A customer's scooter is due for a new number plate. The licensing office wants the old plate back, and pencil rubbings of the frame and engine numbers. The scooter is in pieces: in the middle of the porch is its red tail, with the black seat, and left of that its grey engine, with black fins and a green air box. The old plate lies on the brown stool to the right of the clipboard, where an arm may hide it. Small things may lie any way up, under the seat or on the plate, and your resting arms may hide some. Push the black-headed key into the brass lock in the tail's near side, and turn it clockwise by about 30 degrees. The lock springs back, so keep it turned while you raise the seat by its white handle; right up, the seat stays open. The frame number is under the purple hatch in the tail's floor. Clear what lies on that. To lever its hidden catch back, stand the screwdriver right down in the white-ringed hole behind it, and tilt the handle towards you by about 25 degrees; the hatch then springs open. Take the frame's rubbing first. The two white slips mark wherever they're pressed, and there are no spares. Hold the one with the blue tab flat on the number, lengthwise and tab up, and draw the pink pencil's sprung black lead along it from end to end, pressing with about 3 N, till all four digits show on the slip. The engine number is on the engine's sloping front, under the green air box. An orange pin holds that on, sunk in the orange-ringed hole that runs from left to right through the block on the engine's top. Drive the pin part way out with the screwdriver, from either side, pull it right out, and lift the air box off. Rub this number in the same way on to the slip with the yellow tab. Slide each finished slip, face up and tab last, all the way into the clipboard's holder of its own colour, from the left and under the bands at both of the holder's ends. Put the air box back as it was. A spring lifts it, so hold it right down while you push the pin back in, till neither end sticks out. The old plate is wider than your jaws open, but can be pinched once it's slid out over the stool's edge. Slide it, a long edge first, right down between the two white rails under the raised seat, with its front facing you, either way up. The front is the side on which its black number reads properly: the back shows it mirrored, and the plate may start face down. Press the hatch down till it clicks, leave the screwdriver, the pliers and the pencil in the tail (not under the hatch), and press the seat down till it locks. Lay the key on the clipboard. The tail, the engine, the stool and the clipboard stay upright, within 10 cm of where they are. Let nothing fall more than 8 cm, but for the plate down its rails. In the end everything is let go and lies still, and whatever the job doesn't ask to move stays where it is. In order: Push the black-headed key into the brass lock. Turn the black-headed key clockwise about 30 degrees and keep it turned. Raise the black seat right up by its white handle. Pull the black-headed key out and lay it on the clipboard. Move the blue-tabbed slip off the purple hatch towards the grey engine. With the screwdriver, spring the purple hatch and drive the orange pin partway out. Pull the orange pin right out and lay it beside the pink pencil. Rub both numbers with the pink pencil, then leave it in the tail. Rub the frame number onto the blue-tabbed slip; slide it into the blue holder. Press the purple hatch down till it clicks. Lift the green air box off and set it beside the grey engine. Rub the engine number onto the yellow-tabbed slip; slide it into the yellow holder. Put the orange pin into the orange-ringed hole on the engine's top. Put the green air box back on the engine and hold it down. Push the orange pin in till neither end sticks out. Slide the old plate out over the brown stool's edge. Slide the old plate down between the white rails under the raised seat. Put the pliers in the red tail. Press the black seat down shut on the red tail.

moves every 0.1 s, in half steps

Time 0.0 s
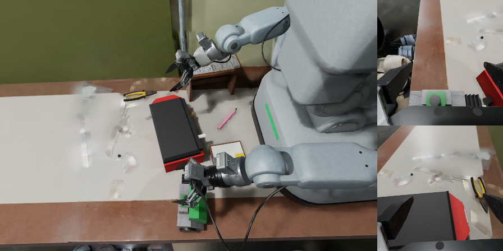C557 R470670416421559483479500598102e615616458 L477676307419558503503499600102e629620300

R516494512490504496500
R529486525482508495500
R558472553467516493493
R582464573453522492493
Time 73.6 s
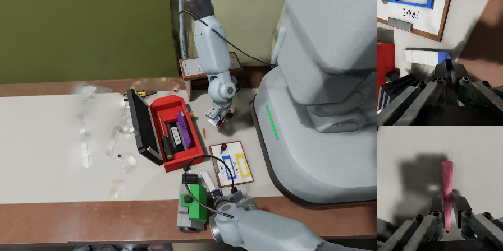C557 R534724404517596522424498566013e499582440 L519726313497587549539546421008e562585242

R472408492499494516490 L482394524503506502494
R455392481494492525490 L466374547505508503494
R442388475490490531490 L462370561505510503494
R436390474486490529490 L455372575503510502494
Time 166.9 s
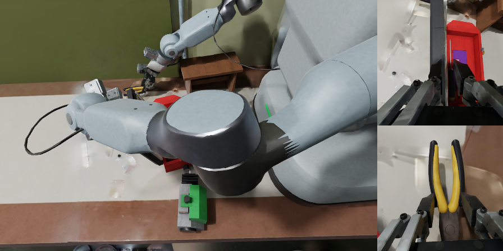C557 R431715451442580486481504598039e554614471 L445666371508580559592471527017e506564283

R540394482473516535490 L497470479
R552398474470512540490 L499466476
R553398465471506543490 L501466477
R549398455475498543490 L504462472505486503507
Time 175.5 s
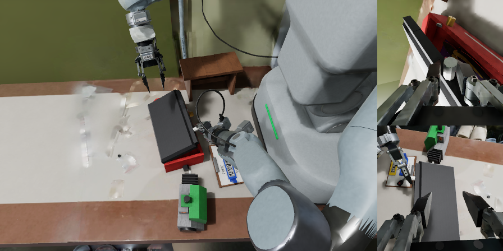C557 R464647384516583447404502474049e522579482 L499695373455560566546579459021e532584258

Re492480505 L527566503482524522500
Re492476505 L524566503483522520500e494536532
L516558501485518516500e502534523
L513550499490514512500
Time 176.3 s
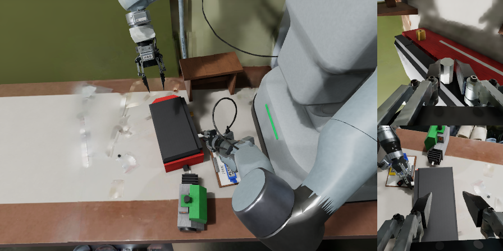C557 R464647384516583447404502474049e521576482 L503712374457562565520577440021e529593268

Re493480503 L505522496495506504500e514516500
L507516497498504503500e519516493
L502506497
L502506497
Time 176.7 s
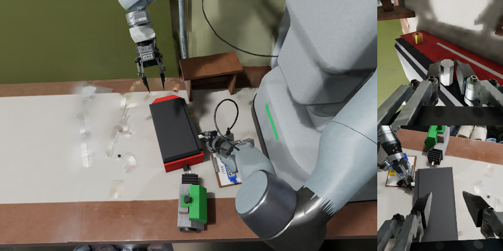C557 R464647384516583447404502474049e521574483 L504713375457562566516577438021e531595268

L503506495
L503506495
L503506495
L503506495
L503506495
L503504495
L502504497
L502504497
L502504497
L502504497
L502504497
L504498493499498497525
L504492490500496496525
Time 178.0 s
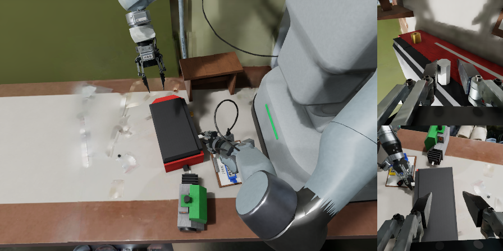C557 R464647384516583447404502473049e521574483 L504714373457563565518576438036e532595267

L507480488501498498517
L510470492
L521456478e527476453
L530444464e538468439
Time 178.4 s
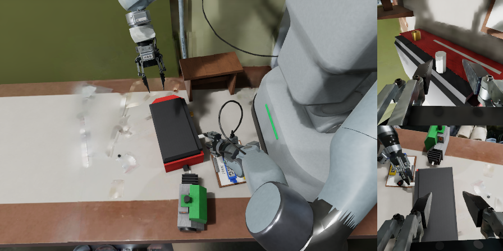C557 R464647384516583447404502473049e521574483 L507710368457564564518576437046e534592262

L528428470
L522416483
L513428494
L507446500e529476466
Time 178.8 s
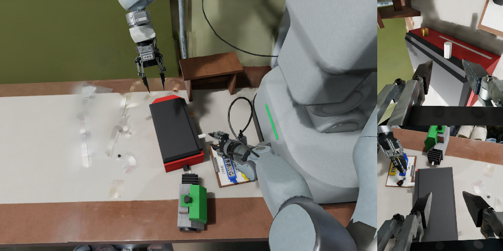C557 R464647384516583447404502473049e521574483 L512697361457564564519576437046e539582251

L503466507e524492480
L497480508
L497488512
L496490510
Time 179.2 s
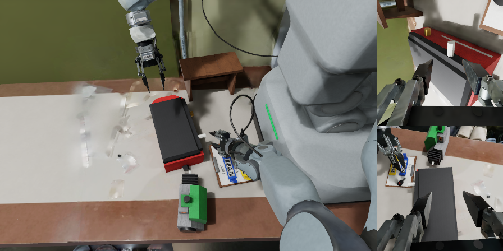C557 R464647384516583447404502473049e521574483 L512695361457564564519576438046e542581249

L496490510
L497490508
L497490508
L497492508
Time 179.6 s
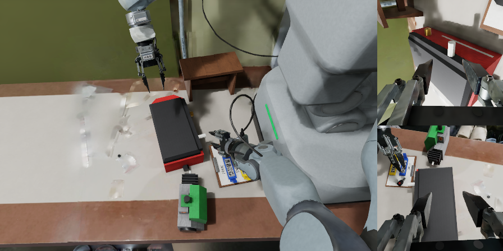C557 R464647384516583447404502473049e521574483 L512695361457564564519576438046e542581249

L497492508
L497492508
L498492506
L498492506
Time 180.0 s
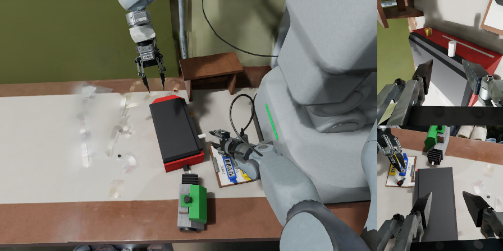C557 R464647384516583447404502473049e521574483 L512695361457563564519576438046e542581249

L498494506
L498494506
L497494505
L497494505
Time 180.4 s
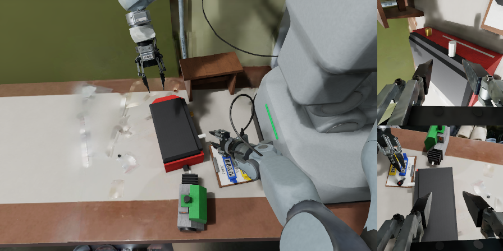C557 R464647384516583447404502473049e521574483 L512695361457563564519576438046e542581249

L500494504
L500494504
L500494504
L498496503
L498496503
L498496503
L498496503
L499496502
L499496502
L498498503
L497498501
L497498501
L497498501
L497498501
L497498501
done
